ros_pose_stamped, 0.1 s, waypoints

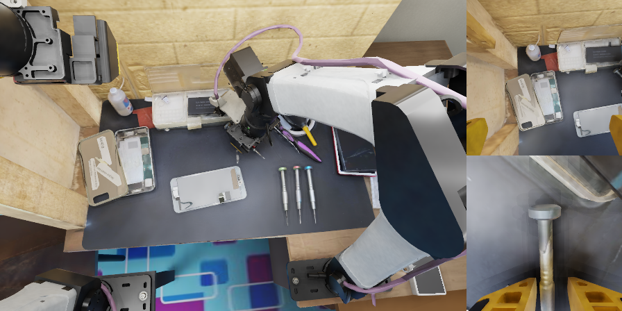R 309 -79 13, 11 10 -99, 68 -73 0, 23. L 279 171 319, 49 0 -87, -2 -100 -1, 94. Camera 52 -4 570, 36 -7 -93, -8 -100 4
right_pose: {position: {x: 0.3090, y: -0.0785, z: 0.0127}, orientation: {x: -0.928, y: -0.366, z: -0.068, w: 0.027}}
right_gripper: {position: 0.0232}
left_pose: {position: {x: 0.2794, y: 0.1714, z: 0.3186}, orientation: {x: -0.967, y: 0.012, z: -0.255, w: 0.002}}
left_gripper: {position: 0.0942}

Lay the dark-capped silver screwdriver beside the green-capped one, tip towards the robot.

right_pose: {position: {x: 0.3059, y: -0.0785, z: 0.0047}, orientation: {x: -0.930, y: -0.362, z: -0.061, w: 0.025}}
right_gripper: {position: 0.0160}
left_pose: {position: {x: 0.2793, y: 0.1715, z: 0.3186}, orientation: {x: -0.967, y: 0.012, z: -0.255, w: 0.002}}
left_gripper: {position: 0.0944}
